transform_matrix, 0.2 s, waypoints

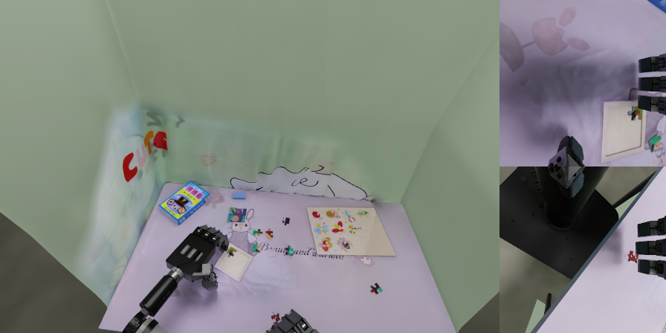R 89 -110 63, -19 -1 -98, -98 6 19, 114, tips -112 -42 144, -160 -172 129, -134 -193 130, -109 -213 122. L 372 125 35, -19 -3 -98, 96 19 -19, 114, tips -109 42 144, -160 172 128, -134 194 125, -108 213 119. Base. Camera 44 0 885, 71 0 -71, 0 -100 1
right matrix: -0.060 -0.981 -0.187 0.089 -0.998 0.062 -0.008 -0.110 0.019 0.186 -0.982 0.063; gripper: 0.114; thumb: -0.112 -0.042 0.144; index: -0.160 -0.172 0.129; middle: -0.134 -0.193 0.130; ring: -0.109 -0.213 0.122
left matrix: -0.196 0.962 -0.191 0.372 0.981 0.193 -0.034 0.125 0.004 -0.194 -0.981 0.035; gripper: 0.114; thumb: -0.109 0.042 0.144; index: -0.160 0.172 0.128; middle: -0.134 0.194 0.125; ring: -0.108 0.213 0.119
base: 0.000 0.000 0.000

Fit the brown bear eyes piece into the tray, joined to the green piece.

right matrix: -0.060 -0.981 -0.187 0.089 -0.998 0.062 -0.008 -0.109 0.019 0.186 -0.982 0.059; thumb: -0.111 -0.042 0.144
left matrix: -0.195 0.962 -0.192 0.372 0.981 0.192 -0.034 0.125 0.004 -0.195 -0.981 0.036; index: -0.159 0.172 0.128; middle: -0.134 0.193 0.124
